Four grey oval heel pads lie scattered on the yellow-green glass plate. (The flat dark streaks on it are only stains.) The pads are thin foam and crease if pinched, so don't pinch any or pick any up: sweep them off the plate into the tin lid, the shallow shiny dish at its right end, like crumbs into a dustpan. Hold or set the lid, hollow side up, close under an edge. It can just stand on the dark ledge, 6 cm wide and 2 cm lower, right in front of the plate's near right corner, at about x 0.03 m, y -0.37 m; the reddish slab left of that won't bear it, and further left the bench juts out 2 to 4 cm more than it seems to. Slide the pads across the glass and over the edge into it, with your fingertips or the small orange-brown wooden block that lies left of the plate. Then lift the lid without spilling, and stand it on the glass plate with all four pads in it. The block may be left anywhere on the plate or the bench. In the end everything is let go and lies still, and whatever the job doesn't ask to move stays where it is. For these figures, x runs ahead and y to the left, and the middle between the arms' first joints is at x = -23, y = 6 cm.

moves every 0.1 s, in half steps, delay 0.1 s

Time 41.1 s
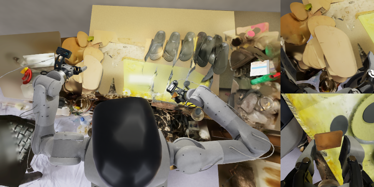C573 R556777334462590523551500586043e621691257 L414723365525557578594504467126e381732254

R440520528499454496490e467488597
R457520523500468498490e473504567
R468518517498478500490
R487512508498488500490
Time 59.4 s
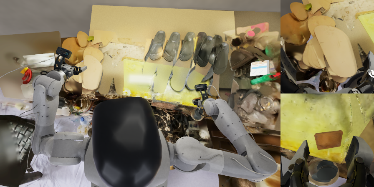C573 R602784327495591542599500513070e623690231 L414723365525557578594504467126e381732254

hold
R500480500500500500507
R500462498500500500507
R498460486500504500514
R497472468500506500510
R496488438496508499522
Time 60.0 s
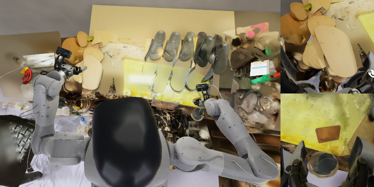C573 R602778323496591541599499511085e622688226 L414723365525557578594504467126e381732254

R495498418492510499517
R492512414490510502522
R493520422492510501514
R493524442494508501512e491470483
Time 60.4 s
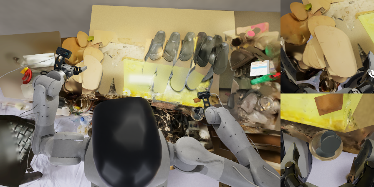C573 R602779308500593537600499503112e619682219 L414723365525557578594504467126e381732254

R493526459494506501506e496480499
R496516478
R497506492
hold
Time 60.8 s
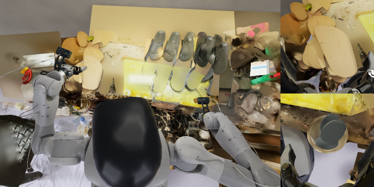C573 R602783303501594535600499500118e618680217 L414723365525557578594504467126e381732254

hold
R496514501
R496524503
R500528500
R500522502
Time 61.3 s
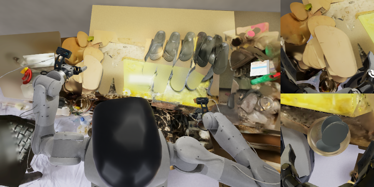C573 R601786303500594535600500500118e619681219 L414723365525557578594504467126e381732254

R500518502
R500514502
R502514502
R502514502
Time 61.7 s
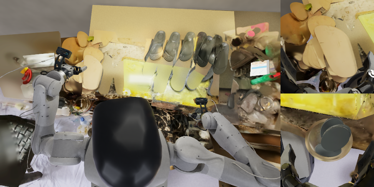C573 R601790304500594535600500500118e620682221 L414723365525557578594504467126e381732254

R502512502
R500510500
R500504500500500498466
R500502500500500500466
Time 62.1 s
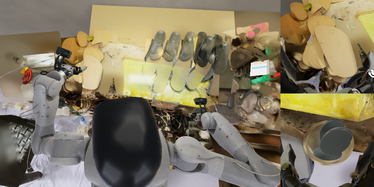C573 R601791304501594535600499500107e620683222 L414723365525557578594504467126e381732254

R500500500500500500477
R500500500500500500495
hold
hold
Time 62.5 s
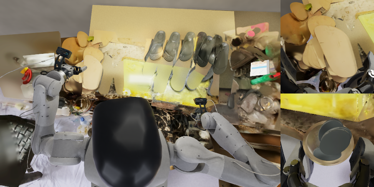C573 R601791304501594535600499500087e620683222 L414723365525557578594504467126e381732254

hold
R500498500500500500490
R500498500500500500490
R500498500500500500491
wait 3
R498476498
R498454498
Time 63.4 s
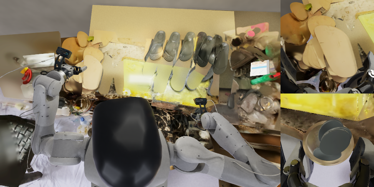C573 R601790303501594534600499500087e620682221 L414723365525557578594504467126e381732254

R499442504
R499440508
R500452522
R500466538
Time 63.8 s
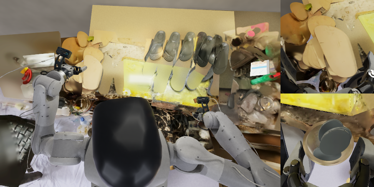C573 R601781304501594534600499500087e619680218 L414723365525557578594504467126e381732254

R498484563
R501494581
R499500593
R502500597
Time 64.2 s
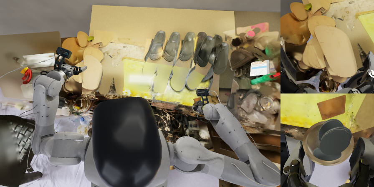C573 R600778318500594534600499501087e622687228 L414723365525557578594504467126e381732254

R502500597
R502500597
R501500595
R501500593
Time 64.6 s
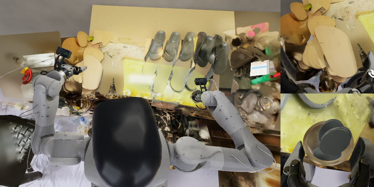C573 R600779336500594534600499501087e623696243 L414723365525557578594504467126e381732254

R502508577
R504516560
R504522538
R505526528
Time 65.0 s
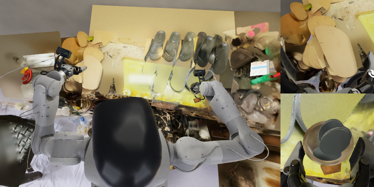C573 R600781349500594535600499501087e622702253 L414723365525557578594504467126e381732254

R504524513e494522511
R504522501e496518503
R502512498
R502506500
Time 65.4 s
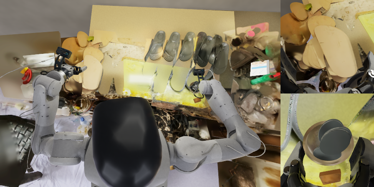C573 R600785350501594534600499500086e621705255 L414723365525557578594504467126e381732254

hold
hold
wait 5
R500500500500500500520
R500500500500500500520
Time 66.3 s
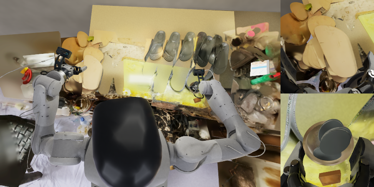C573 R600785350501594535600499500091e621705255 L414723365525557578594504467126e381732254

R500500500500500500515
hold
hold
hold
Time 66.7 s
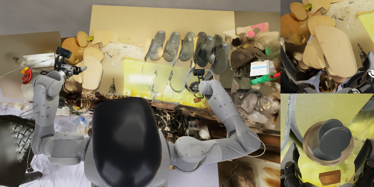C573 R600785350501594535600499500105e621704255 L414723365525557578594504467126e381732254

hold
R500480500
R500458500
R503430504502500500509
R505416503502500500509
R507420505502500502509
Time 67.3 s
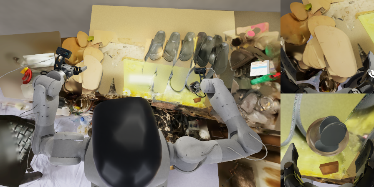C573 R601774350501594534600499500113e621703254 L414723365525557578594504467126e381732254

R509430505502500502505
R509448503500500500505
R505460503
R502478502
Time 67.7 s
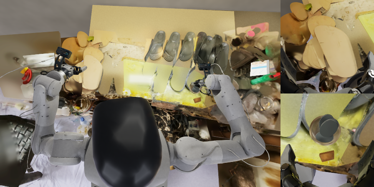C573 R603764350501594534600499500119e622700253 L414723365525557578594504467126e381732254

R500490502
hold
hold
hold
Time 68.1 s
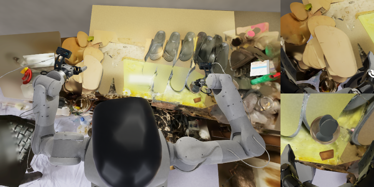C573 R603763350501594534600499500120e622700253 L414723365525557578594504467126e381732254

hold
hold
hold
hold
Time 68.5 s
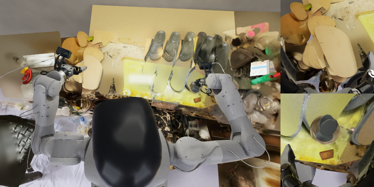C573 R603763350501594534600499500120e622700253 L414723365525557578594504467126e381732254

hold
hold
hold
hold
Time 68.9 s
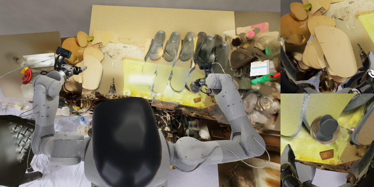C573 R603763350501594534600499500120e622700253 L414723365525557578594504467126e381732254

hold
hold
hold
hold
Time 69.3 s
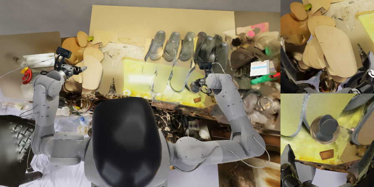C573 R603763350501594534600499500120e622700253 L414723365525557578594504467126e381732254

done
